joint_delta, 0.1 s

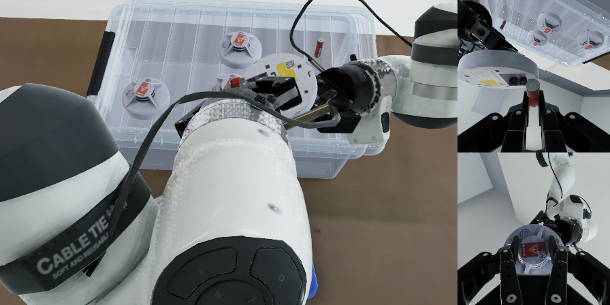R joints 35 4 -19 -125 100 57 66, 338 -26 453, -55 71 45, -75 -65 11, 45. L joints -17 -42 -39 -119 19 119 97, 315 27 506, 81 3 -59, -26 91 -32, 13. Camera 1 13 910, 50 4 -87, 7 -100 -1

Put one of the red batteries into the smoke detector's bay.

R500500500500500500500460 L510525493529502497504487
